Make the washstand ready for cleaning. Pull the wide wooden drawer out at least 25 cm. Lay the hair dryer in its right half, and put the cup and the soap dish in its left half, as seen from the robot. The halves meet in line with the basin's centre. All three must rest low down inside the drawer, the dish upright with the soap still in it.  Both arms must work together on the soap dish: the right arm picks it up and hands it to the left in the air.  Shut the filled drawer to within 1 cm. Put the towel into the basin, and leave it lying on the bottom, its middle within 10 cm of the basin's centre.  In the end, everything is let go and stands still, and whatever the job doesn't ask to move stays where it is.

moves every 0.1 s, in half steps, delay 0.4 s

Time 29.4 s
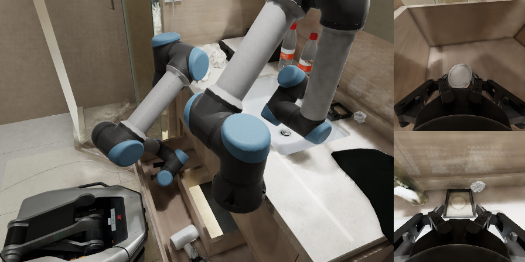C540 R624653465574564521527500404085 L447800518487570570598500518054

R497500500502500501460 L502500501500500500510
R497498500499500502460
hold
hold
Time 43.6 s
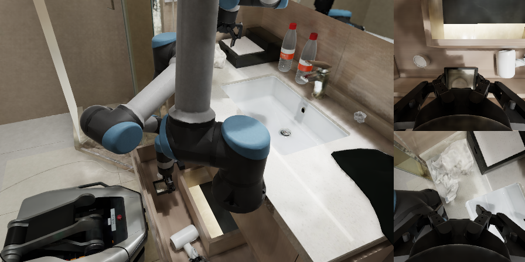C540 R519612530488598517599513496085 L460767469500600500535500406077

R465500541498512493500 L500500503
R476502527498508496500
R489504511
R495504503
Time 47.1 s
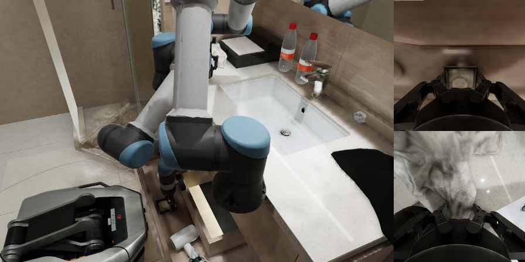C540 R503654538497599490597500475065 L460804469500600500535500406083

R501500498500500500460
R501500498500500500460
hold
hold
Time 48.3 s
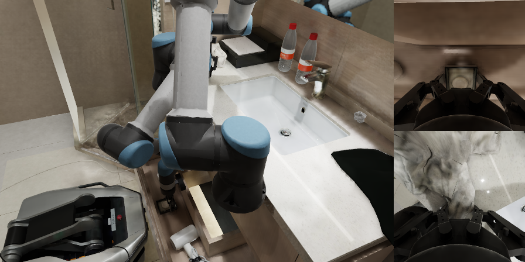C540 R503654539497599490597500475056 L460802469500600500535500406085

R500496497 L492368494502500497500
R500490497 L487382490505500494500
R501476498 L463392473510500480500
R501462498 L444394458515498471500
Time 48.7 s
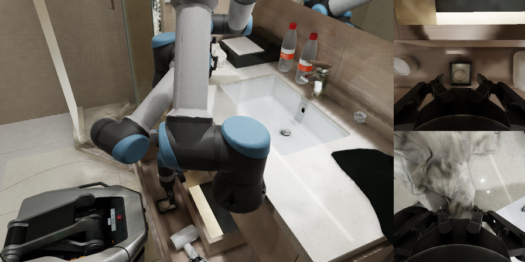C540 R503654539497599490597500475056 L460785469500600500535500406085

R503438500 L425404446516498464500
R506420499 L424412448514498463500
R512388494 L421434448510500462500
R516368490 L417448448510502462500
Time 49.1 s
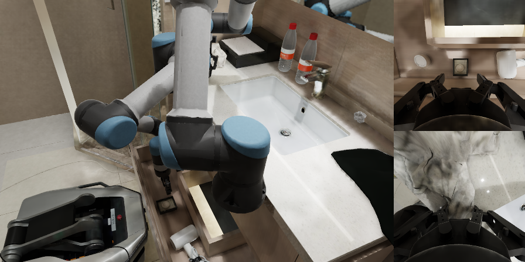C540 R503652538497599490597500475056 L456764466508600505535502406085

R526354477 L415488449510502462500
R533356467 L416512452512504461500
R549366450 L436544462513502464500
R558376442 L457556471513502467500
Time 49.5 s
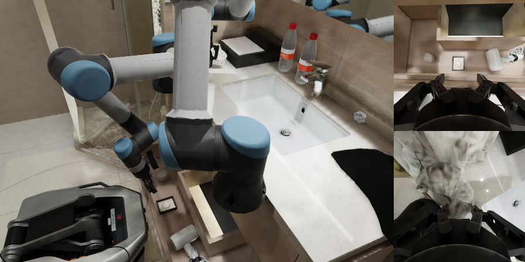C540 R504638537497599489597500475056 L443749457531594514536502407085

R579404425 L487556487508500476500
R591426416 L502546497505502484500
R605458407 L516530505501500493500
R607474406 L519522508
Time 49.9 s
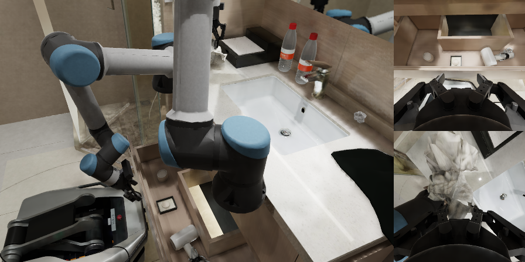C540 R510613530497599489597500475056 L429752449553583520535500406085

R597492416 L517512508
R584498428 L513508505
R563502448 L508504503
R550500458 L508502503
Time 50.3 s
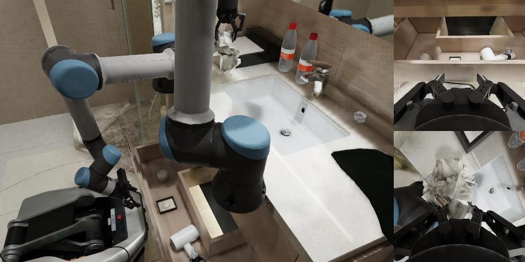C540 R526602515497599490597500475056 L429760448560577522535500406085

R531498473 L506502502
R522498482 L506502502
R511498493 L505502504
R505496497 L505500504
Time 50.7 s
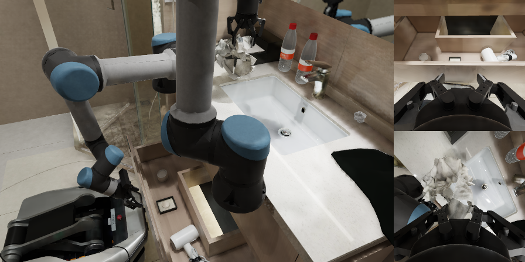C540 R540602502497599490597500475056 L430761448560577522535500406085

R503494500 L503500502
R503496500 L503500502
R503496500
R501496498
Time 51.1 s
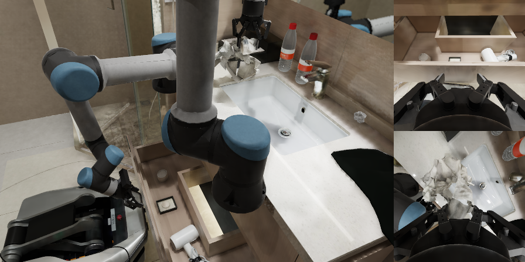C540 R544603499497599490597500475055 L431761448560577522535500406085

R501496498
R501496498
R503496500
R503496500
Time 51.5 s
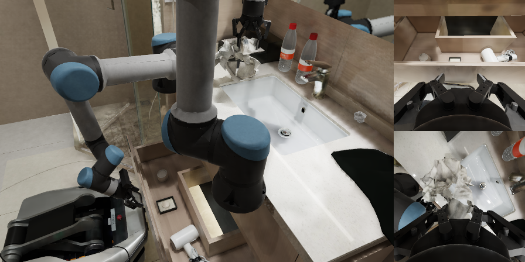C540 R544603499497599490597500475055 L431761449560577522535500406085

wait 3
R504502501 L504500501
R512508501 L506500502
R524524501504500498490 L512500504
R534538501507500498490 L516502505
R548556500512500497490 L525502507
R556564500512500497490 L531500509
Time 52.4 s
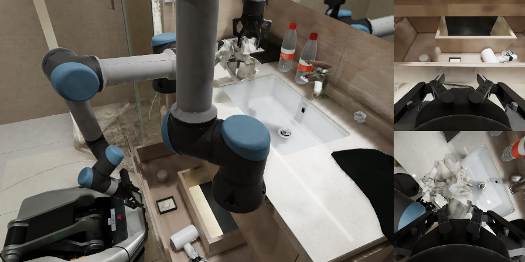C540 R545603499497599490597500475055 L431761449560577522535500406085

R560574498512500497490 L542500515
R557576499512500497490 L549500518
R552582495512500497490 L560500521
R549584493512500497490 L568500523
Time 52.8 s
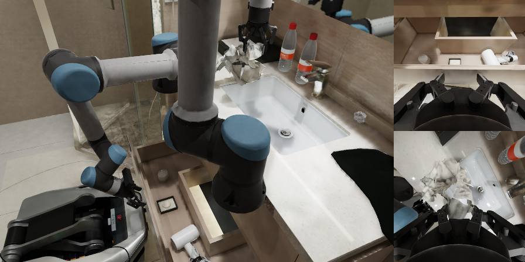C540 R552609499499600496597500475055 L434761450560577522535500406085

R543586488511500499490 L573500524
R541586484511500499490 L573500524
R535586474511500499490 L572500525
R533584465511500499490 L570500524
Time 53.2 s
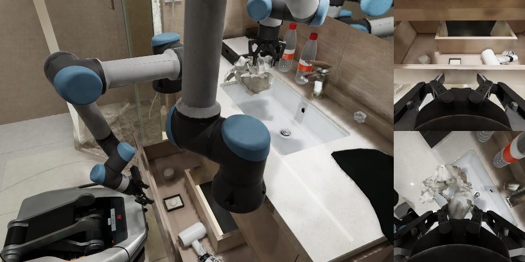C540 R562623499502600505597499475055 L443761454560577522535500406085

R525578448507500498490 L567500525
R520572439 L566500523
R513564429 L566500523
R509560426 L565500521
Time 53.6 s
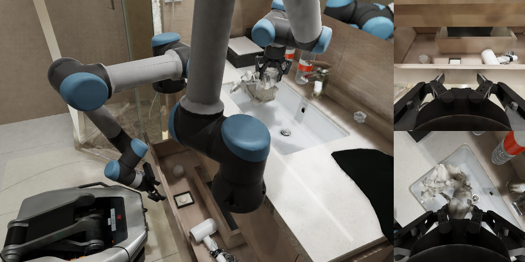C540 R570638496504599513597500475055 L456761458560577522535500406085

R506560424 L564500522
R504560424498500503490 L562500521
R501566427495500503490 L561500522
R500570432492500504490 L560500521
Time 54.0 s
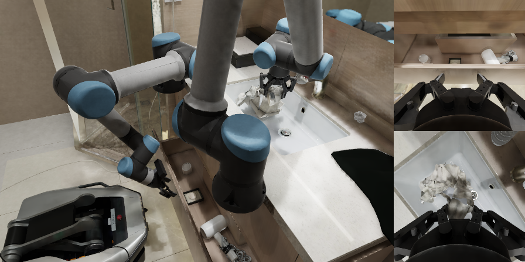C540 R573650485505599515597499474055 L468761463560577522535500406085

R500576439489500504490 L560500521
R500578442489500504490 L558500520
R499570453489500504490 L558500520
R500562462492500504490 L557500522
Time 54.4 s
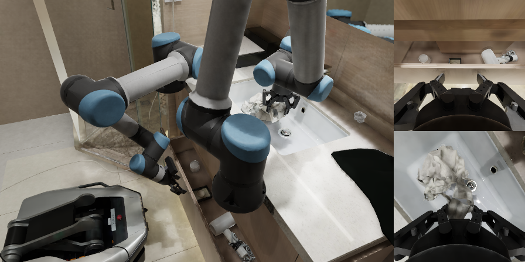C540 R575660471504599513597499474055 L480761467560577522535500406085

R499548472493500502490 L555500520
R497542475 L554500519
R496532482496500502490 L552500518
R497526485 L552500518
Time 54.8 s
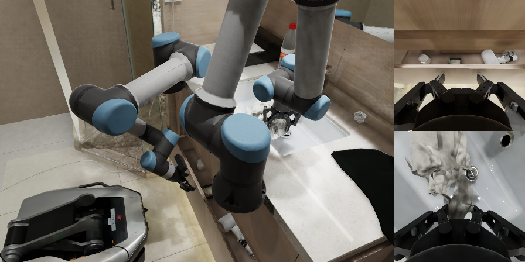C540 R575673462502600507597500474055 L490761471560577522535500406085

R496518489 L543500516
R496514489 L536500513
R495510493 L524500508
R497508495 L516500505
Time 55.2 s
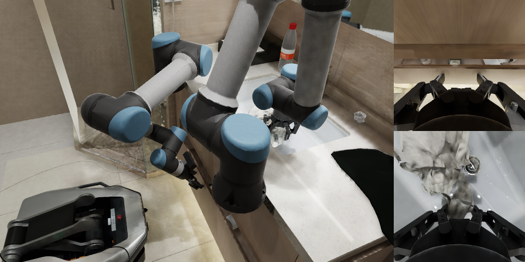C540 R575680458502600505597500474055 L500761474560577522535500406085

R495506496 L509500502
R495506496
R495506496
R497504498
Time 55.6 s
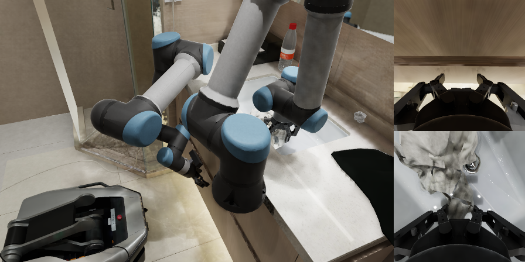C540 R576681457502600505597500474055 L506761477560577522535500406085

R496502499
R496502499
R497502498
hold
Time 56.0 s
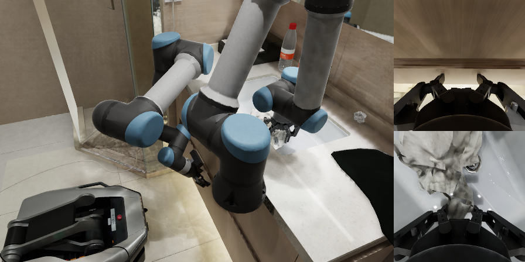C540 R575682457501600504597500474055 L507761477560577522535500406085

hold
hold
R497502500497500500530 L487494495
R497502500497500500530 L475490490
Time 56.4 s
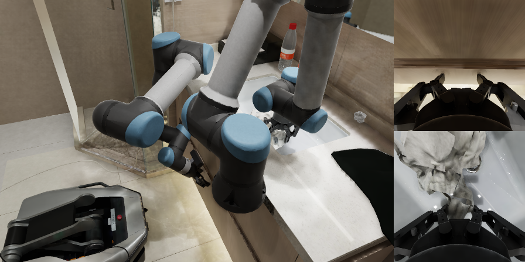C540 R575682457501600504597500474055 L507761477560577522535500406085

R499500502497500500530 L448480479
R500500500500500500523 L431474474
R500494500500500500510 L422468470
R499490502 L425470472
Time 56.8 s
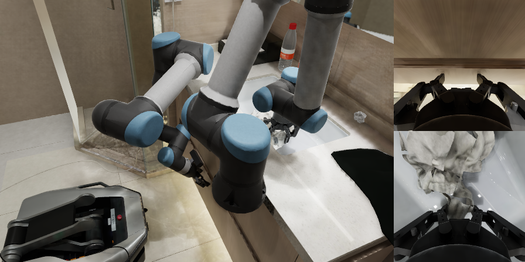C540 R575682456501600503597500474059 L506761476560577522535500406085

R500476503 L443478478
R500464503 L460484484
R503442502 L481492492
R503428502 L489496494
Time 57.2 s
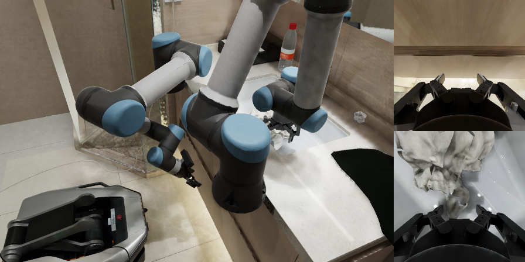C540 R575682456501600503597500474085 L495756472560577522535500406085

R500402503504500498500 L496500499
R498384503507500498500
R492368504511500496500 L497500498
R489368501514500495500
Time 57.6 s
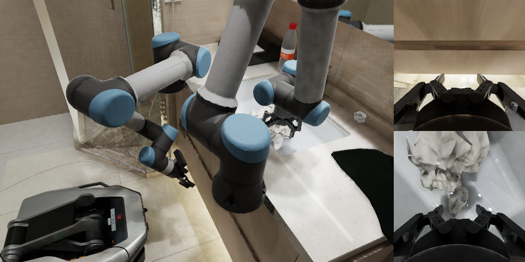C540 R575674456501600502597500474085 L488754470560577522535500406085

R486374502514500495500
R484380500514500495500 L496500499
R486402502511500499500 L496500499
R489420501510500497500
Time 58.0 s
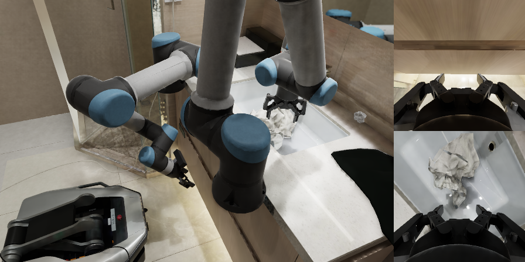C540 R574654456502600507597500474085 L488754470560577522535500406085

R495450503506500499500
R496466502
R499484502
R502492501
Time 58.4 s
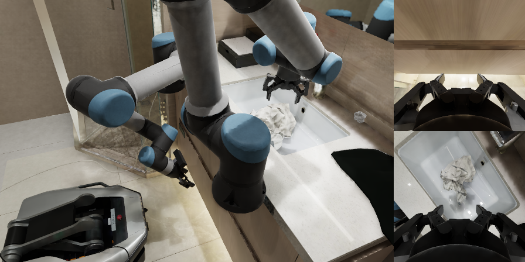C540 R570634456503599514597500474085 L488754470560577522535500406085

R502496501
R502496501
R502496501
hold
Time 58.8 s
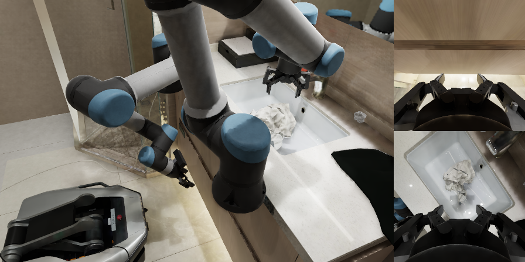C540 R570629456504599516597500474085 L488754470560577522535500406085

hold
hold
hold
hold
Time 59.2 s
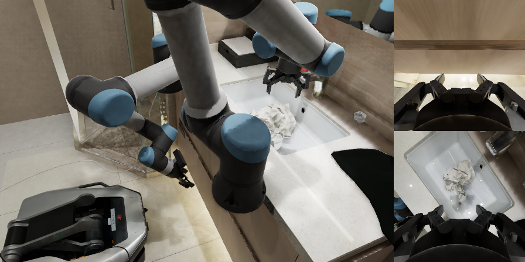C540 R570628456504599516597500474085 L488754470560577522535500406085

hold
hold
hold
hold
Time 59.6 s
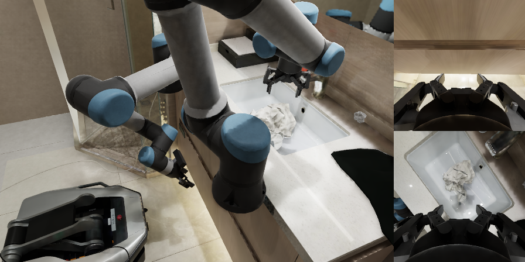C540 R570628456504599516597500474085 L488754470560577522535500406085

hold
hold
hold
hold
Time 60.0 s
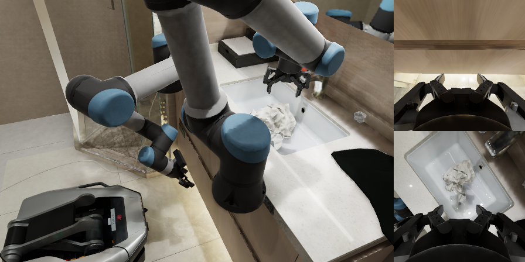C540 R570628456504599516597500474085 L488754470560577522535500406085

done
